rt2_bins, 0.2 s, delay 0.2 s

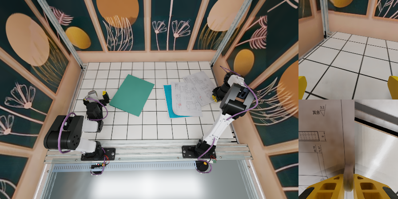R 357 -501 23, -1 1 -100, -94 -34 1, 8. L 353 342 124, 96 27 -12, 28 -96 6, 93. Camera -106 -2 845, 50 -1 -87, -2 -100 0

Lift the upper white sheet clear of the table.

0 135 130 139 134 115 127 255 128 128 128 128 128 128 0
